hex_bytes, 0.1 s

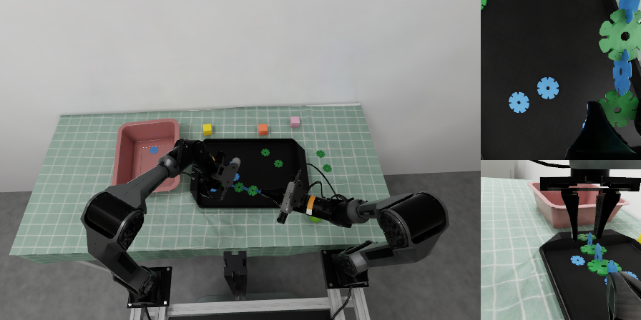R 68 785 327, -88 30 38, 35 -15 92, 1. L -67 818 381, 31 95 4, -35 15 -93, 31. Camera 932, -1 87 49, 100 1 0

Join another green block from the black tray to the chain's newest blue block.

800800800800800800FFF8077FF7FE800800800C09
